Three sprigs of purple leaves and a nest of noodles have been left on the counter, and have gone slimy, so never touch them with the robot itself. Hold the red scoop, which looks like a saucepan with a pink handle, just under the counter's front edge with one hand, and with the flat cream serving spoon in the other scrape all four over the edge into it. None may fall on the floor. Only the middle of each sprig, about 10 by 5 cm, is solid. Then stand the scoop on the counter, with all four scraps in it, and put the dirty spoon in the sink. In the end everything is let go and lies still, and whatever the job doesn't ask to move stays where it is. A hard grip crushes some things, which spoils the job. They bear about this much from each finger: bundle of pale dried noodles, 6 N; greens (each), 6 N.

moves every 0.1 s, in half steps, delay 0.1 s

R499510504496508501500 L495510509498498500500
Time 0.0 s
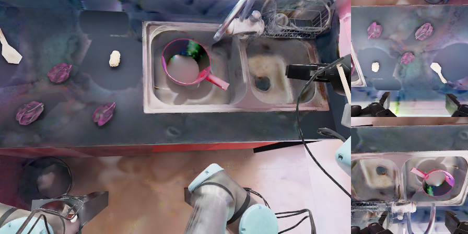C574 R594608303500588548400501498087 L415607299499587549400499499087

R497518510492514503500 L488520517494496499500
R495546524479536507500 L470548543488492496500
R491572537468554512500 L456574563481488493500
R487600551458576515500 L438602589473482490500
R484618562449592518500 L426624607467478490500
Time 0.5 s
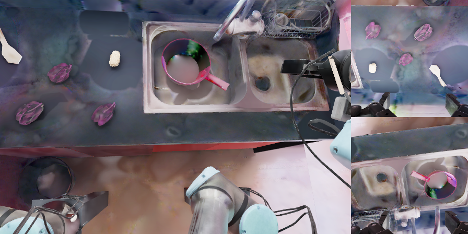C574 R593614306503592538401497514087 L411613304498590543400501495087

R481632570445602521500 L416638622465474489500
R478640574442608525500 L409646629463474489500
R476644576445610533500 L406652631461472487500
R474646577448612540500 L404654633461472487500
R472646577454612546500 L404656633461472487500
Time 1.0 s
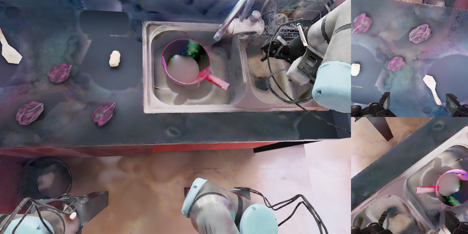C574 R590634317501600509424495565087 L398634323499597525402504481087

R472646579459614553500 L404656635461472487500
R472646579466614558500 L406656635461472487500
R473646581472614561500 L406656633459472487500
R473644583482612564500 L406656633459472487500
R473646583489612567500 L406656633459472489500
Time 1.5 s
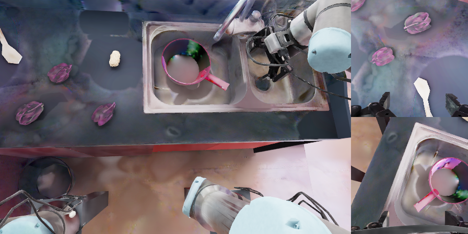C574 R585658330470595499481495598087 L383659345504600503407505465087

R475646583497612568500 L406658633459472489500
R475646583503612569500 L406658633459472489500
R478660576506602563500 L411650626461474489500
R481674568509592556500 L416640616465474489500
R486680549507568541500 L434614592471480490500
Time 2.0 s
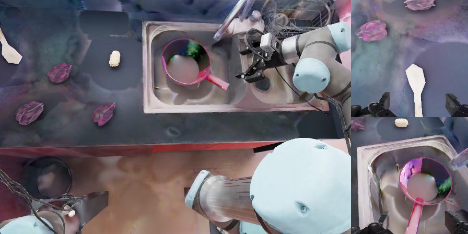C574 R582679342447582522533496594087 L371680363510598485412502453087

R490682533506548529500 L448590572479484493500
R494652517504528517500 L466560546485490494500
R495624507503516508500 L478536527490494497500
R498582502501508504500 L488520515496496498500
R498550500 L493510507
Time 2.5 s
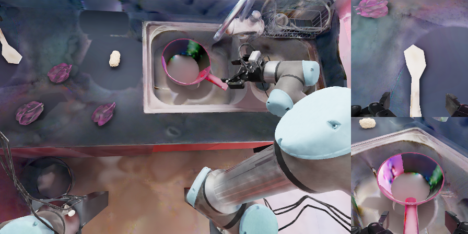C574 R581703346443575535551499586087 L365690372515596477415500447087

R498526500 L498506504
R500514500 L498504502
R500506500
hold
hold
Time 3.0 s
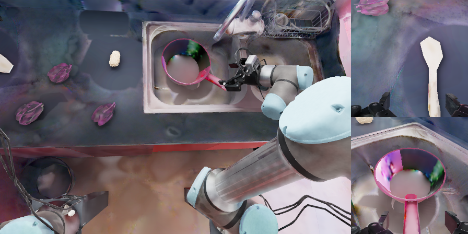C574 R581706346443574536552499585087 L364691372515596477416500446087

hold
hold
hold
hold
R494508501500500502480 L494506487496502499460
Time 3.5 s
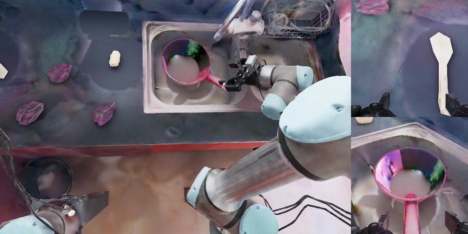C574 R581706346443574535552499585087 L364691372515596477416500446087

R488518502500500502480 L485514476492502497460
R471550508499500504480 L465532447487504492460
R454578514499500506490 L448548423479506489490
R447602519499500504492 L442560416477508487471
R445616521 L445568414477508487485
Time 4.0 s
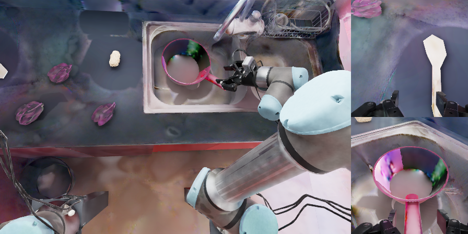C574 R578712347442573535552500585067 L360695366518594471415500448048

R451606520 L460566432483506490500
R459594517 L476564451487504492500
R470572514 L488552468493502495500
R476558511 L496544481
R485538508 L499530490
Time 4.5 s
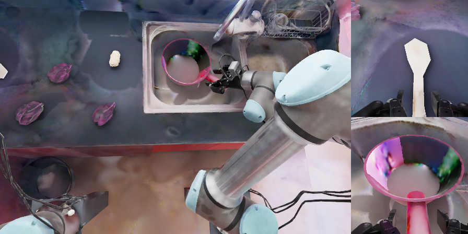C574 R571726350442573535552501585067 L355704357521591464414500450048

R489524507 L501520494
R494514503 L501512496
R496506503 L500506498
R498504502
hold
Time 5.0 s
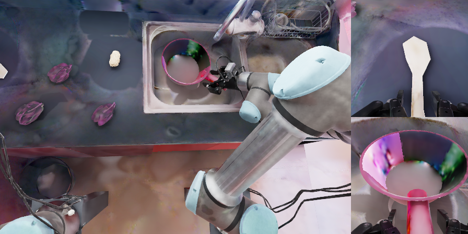C574 R570729350442573535552501585067 L355706357521591464414500450048

hold
hold
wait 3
R500500500500500500460 L500498500500500500460
R500500500500500500460 L500498500500500500460
R500500500500500500460 L500500500500500500460
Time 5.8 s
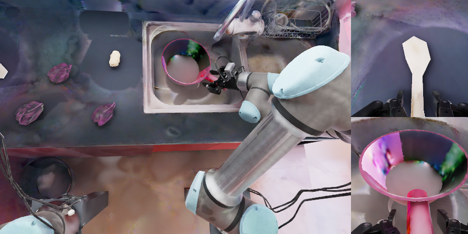C574 R570729350442573535552500585067 L355706357521591463413500450048

hold
R500500500500500500460 L500500502500500500463
R500500500500500500460 L500500502500500500477
R500500500500500500462 L500500502500500500481
R500500500500500500462 L500500500500500500481
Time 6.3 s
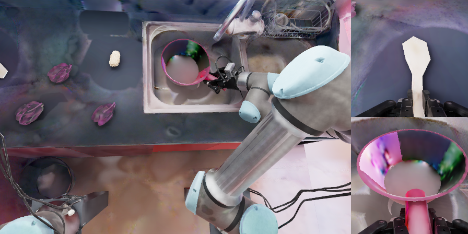C574 R570729350442573535552500585037 L355706357521591463413500450019

R500500500500500500462 L500500500500500500481
hold
R498486498 L500490500502498502490
R495472495 L500482500502496502490
R488432480 L500454500507488507490
R482398467500500498490 L500428502513482510490
R476366438 L504392499518472514490
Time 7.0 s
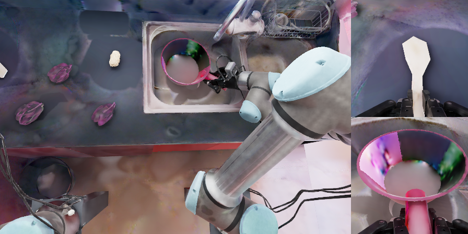C574 R569725349442573535552500585037 L355703357521591465415499448019

R471344414 L506366497524462519490
R468332391 L524358485525446523490
R466326375 L538358475527434526490
R460332372 L562380460525422527490
R456340371500502498490 L580400446521412527490
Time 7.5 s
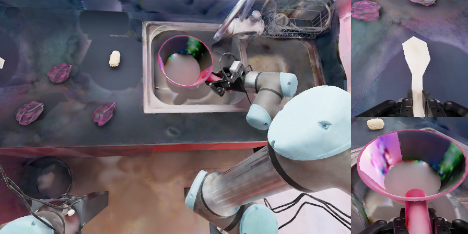C574 R565700335442573535552500585037 L358684355517597481431498428019

R433362382500510498490 L593426435517406526490
R411382394500518498490 L602444427515402526490
R372412413500532500490 L609460423511400526490
R338434427500544500490 L611468420509400525490
R315452436500554500490 L612476418507400525490
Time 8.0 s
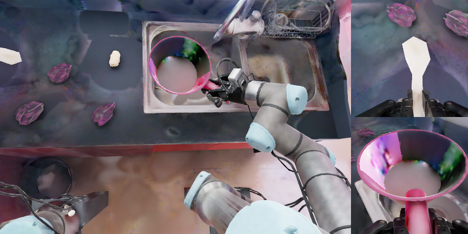C574 R552682320446574540560500580037 L373675345508600495475497403019

R298462438502560500490 L612480418503400527490
R301468420502562502490 L612484418501400526490
R303470400504562502490 L612486418499400526490
R320474368503556504490 L612488418495400526490
R337476342503552504490 L612488416493398525490
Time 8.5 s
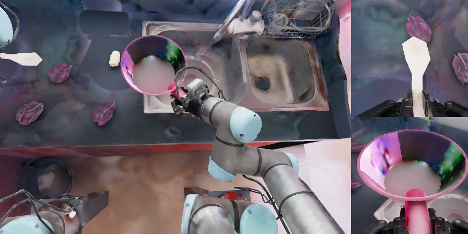C574 R520677306463575554582499557037 L392672332496600496532497405019

R364480319503544504490 L612488414489398523490
R386484306504538502490 L612488414487398523490
R410488295504530502490 L612488414485400520490
R427492287504526502490 L612488414483400520490
R441496283504520502490 L614488414482400518490
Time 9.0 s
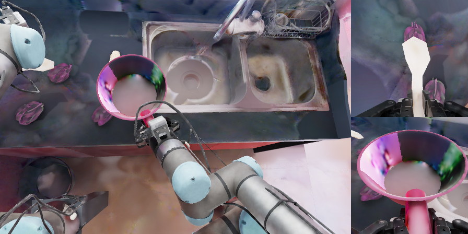C574 R503676280473575561591500542037 L407671321490598486572498431019

R452498278502518500490 L614488414480400516490
R458500277502516500490 L616488414476398513490
R462498277502514500490 L616488414477398509490
R464498278504512501490 L616488416475400507490
R464498278504512501490 L615486418475400505490
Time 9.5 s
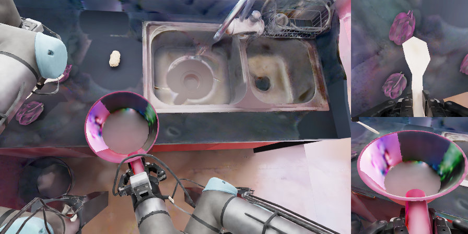C574 R495676243479575563595500533037 L426669307496595469598498482019

R467506290504510501490 L605488425477410503490
R469512302504510501490 L596490432479418503490
R476538340506508501490 L574492445484436502490
R482564375508506501490 L556492459488452502490
R488600420512504502490 L536494472492470501490
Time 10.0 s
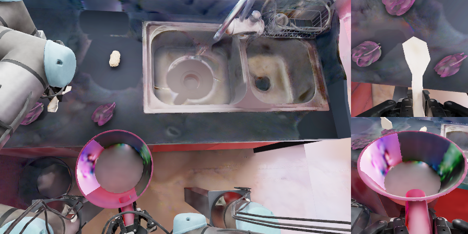C574 R491679218481574565596499528037 L439668298509592461598499520019

R494630455514502502490 L520496482494482499490
R497652479516502502490 L511498489496490499490
R501666494516502500490 L505500495
R504674502516500500490 L502500496
R505676507516500500490
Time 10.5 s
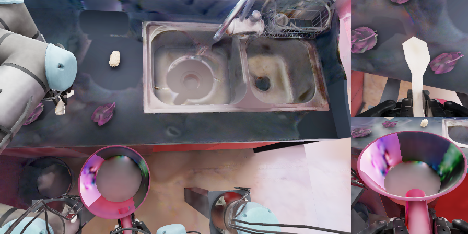C574 R489703212482568571596498527037 L441667296512591459596500527019

R505678509516500500490
R505678511518500500490
R505674511518500502490
R503672510516500502490
R504644517514500502490
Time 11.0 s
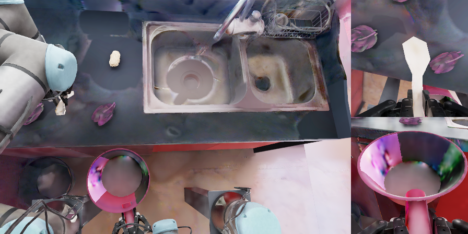C574 R490727213482562576596496527037 L441667296512590459596500528019

R503618525512500502490
R504578533508500501490
R501548538
R502526533
R501512522
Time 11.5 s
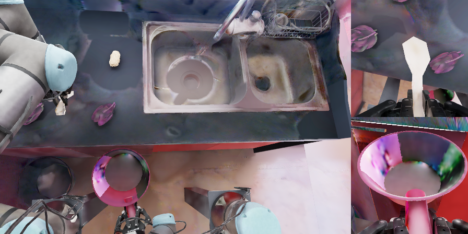C574 R490741217481559579596495527037 L441667296512590459596500528019

R500504514
R501502508
R499500504
hold
hold
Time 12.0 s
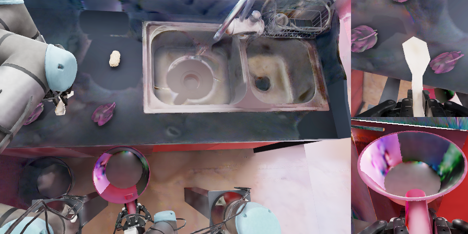C574 R490742219481558579596495527037 L441667296512590459596500528019

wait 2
L514500504
L527502508500498500490
L568504519500492500490
L605508530500488500490
L629520535500484500490
L640530536500484500490
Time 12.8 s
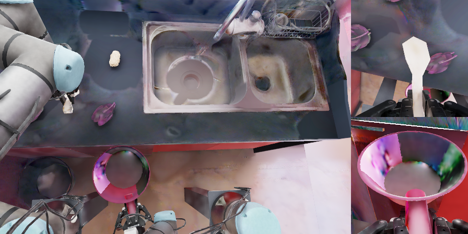C574 R490742219481558579596495526037 L450668299513591460595500531019

L618552525500486500490
L591570514500490500490
L566578490500494500490
L548580470
L540562453
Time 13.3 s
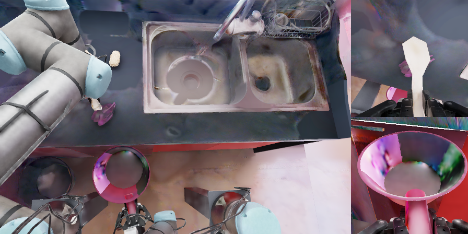C574 R490742219481558579596495526037 L465676301515591461593500536019

L536542440
L538524426
L541512417
L552506396
L560504379
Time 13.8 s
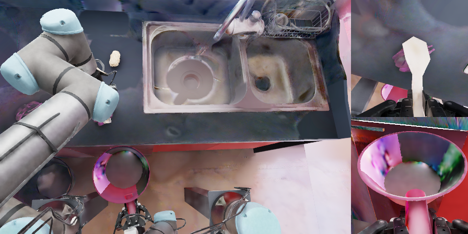C574 R490742219481558579596495526037 L471681291515591461593500536019

L566502363
L569502354
L572502350
L572502346
L570500352
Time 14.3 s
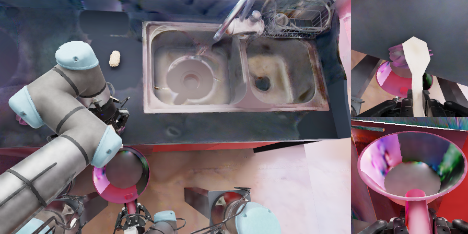C574 R490742219481558579596495527037 L481682270515591461593500536019

L567500355
L553486384
L540470412
L518444458
L499422494
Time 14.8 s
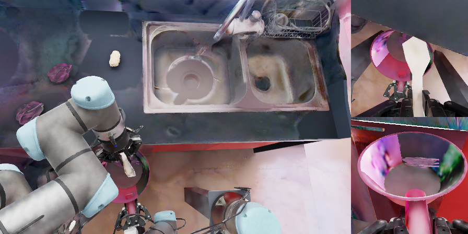C574 R490742219481558579596495527037 L490678252515591461593500536019

L469420540500496500490
L444422577500494500490
L413444614500490500490
L391464641500488500490
L375480657500486500490
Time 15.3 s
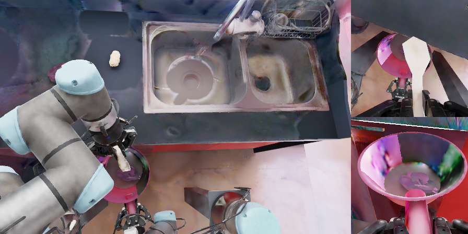C574 R490742219481558579596495527037 L483669262517591462592500539019

L365490668500484500490
L359496671500484500490
L356500675498482500490
L356500675498482502490
L356502675498482502490
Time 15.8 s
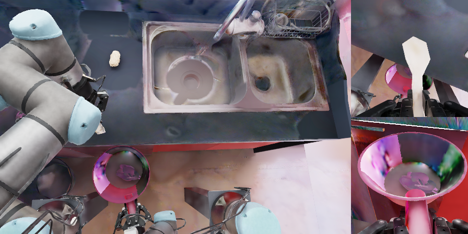C574 R490742219481558579596495527037 L463667288520591463588499547019

L364502666500484500490
L371502657500486500490
L395502626500488500490
L417502598500490500490
L445502563500494500490
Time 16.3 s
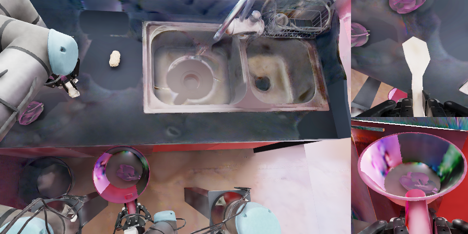C574 R490742219481558579596495527037 L444667311523591465585500553019

L467502538
L481502520
L491502509
L496502503
hold
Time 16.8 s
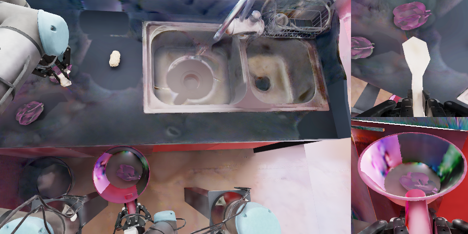C574 R490742219481558579596495527037 L440667316523591465584500555019

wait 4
L493502511
L483502522
L456504559
L432504590500502500490
L411510613
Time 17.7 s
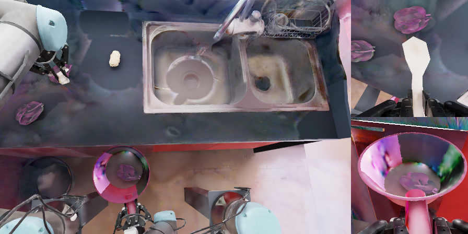C574 R490742219481558579596495527037 L437668320523591465584500555019

L398516630500504500490
L411536609
L430554588
L460572547
L486584516
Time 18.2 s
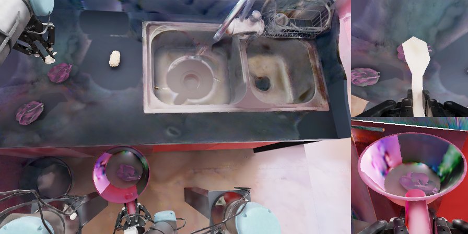C574 R490742219481558579596495527037 L425673336523591464585500553019

L510570485
L527556461
L539534445
L549516436
L563506415
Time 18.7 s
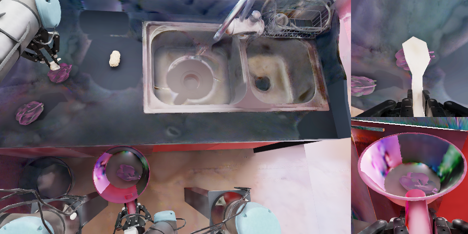C574 R490742219481558579596495527037 L428682331522591464585500553019

L576502399
L588500382
L595500371
L600500366
L603500362
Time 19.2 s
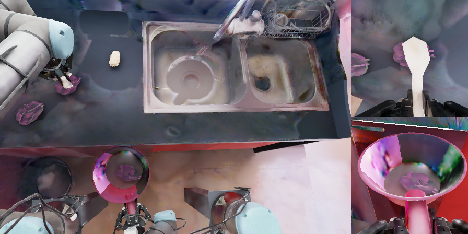C574 R490742219481558579596495527037 L440682316522591464585500553019

L603500360
L603500360
L603500360
L601500360
L601500360
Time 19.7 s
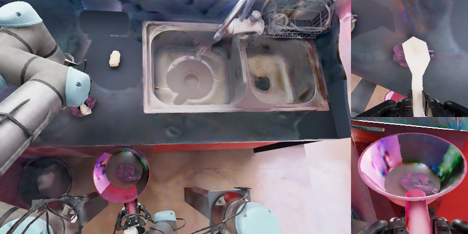C574 R490742219481558579596495527037 L457682293522591464585500553019

L601500360
L601500360
L603500360
L603500360
L603500358
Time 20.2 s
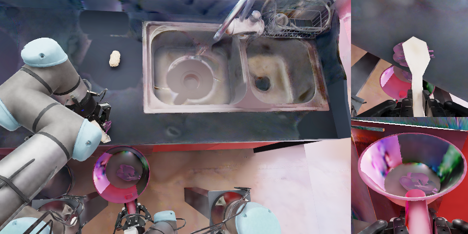C574 R490742219481558579596495527037 L473682272522591465585500553019

L598498364
L594498369
L572480398
L552464426
L519438466
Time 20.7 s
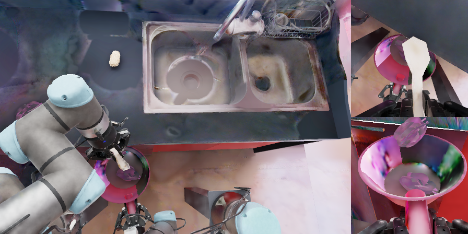C574 R490742219481558579596495527037 L485681256522591465585500553019

L492418497498498500490
L448418532500486500490
L410424555500474500490
L367446576500458500490
L335464588500448500490
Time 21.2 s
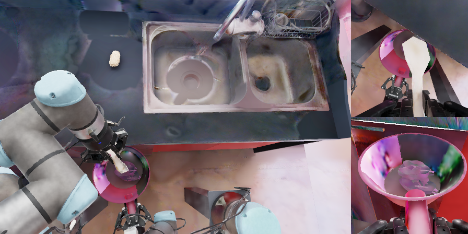C574 R490742219481558579596495527037 L479670258524591466581500559019

L316480595500440500490
L304488600500434498490
L297494601500432498490
L293498602500432500490
L302498597500434500490
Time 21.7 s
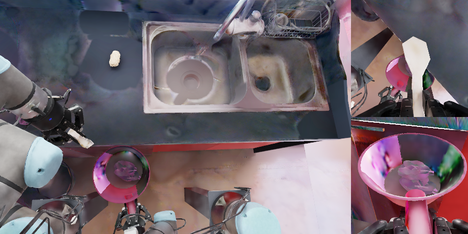C574 R490742219481558579596495527037 L451668273534591475558500582019

L311498592500438500490
L345498573500450500490
L380500557502460500490
L420500538502474500490
L453500524502484500490
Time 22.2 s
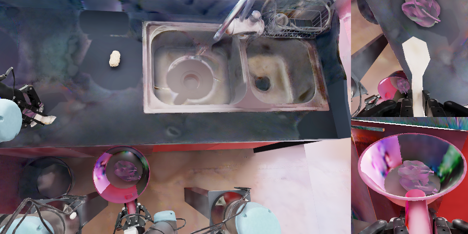C574 R490742219481558579596495527037 L427668285540591486533500594019

L474500513500492500490
L487498506
L493498505
L498498502
hold
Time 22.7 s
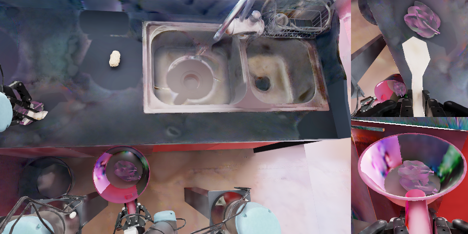C574 R490742219481558579596495527037 L424667286540591487530500595019

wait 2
L487502506
L474502513
L433504534
L399506551
L370514566
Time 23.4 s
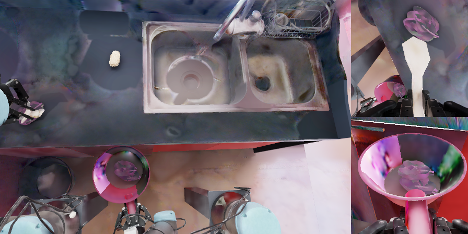C574 R490742219481558579596495527037 L419668289540591487530500595019

L353520574
L375540562
L401556550
L448572530
L484584514
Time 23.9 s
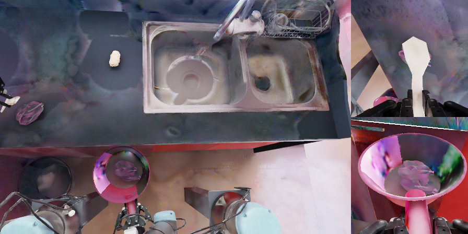C574 R490742219481558579596495527037 L401673298540591487530501595019

L522570501
L548556490
L569534485
L583520481
L606508475
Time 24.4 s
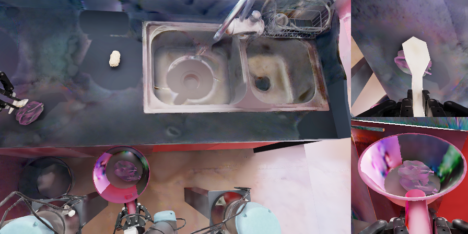C574 R490742219481558579596495527037 L406681298540591487530501595019

L629504470
L646502466
L658502464
L664500463
L668500461
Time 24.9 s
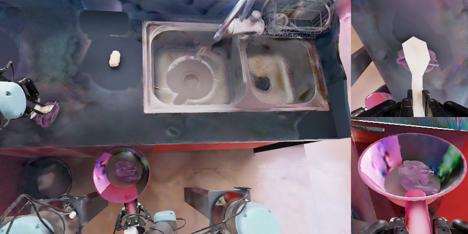C574 R490742219481558579596495527037 L426682294540591487530500595019

L671500460
L671500460
L660500460
L648500465
L617500467500510500490
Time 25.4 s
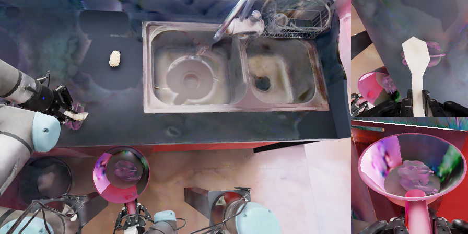C574 R490742219481558579596495527037 L451682289540591487530500595019

L591500469500520500490
L571502469500534500490
L559502467500544500490
L551502464500552500490
L547500464500556500490
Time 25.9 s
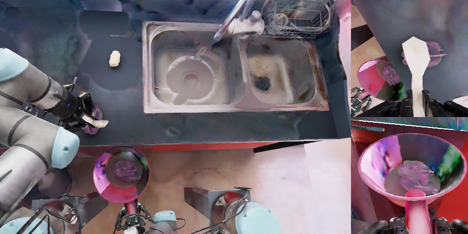C574 R490742219481558579596495527037 L464682284538591481544500590019

L543500461500558500490
L540500459500560500490
L536500456500560500490
L534500454500560500490
L530500452500560498490
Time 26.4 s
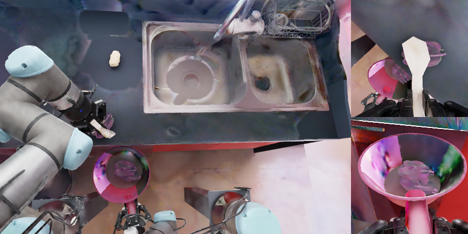C574 R490742219481558579596495527037 L470682277529591470571500570019

L529500451500560498490
L525500449500560500490
L523500449500560500490
L523500445500548500490
L524500443500538500490
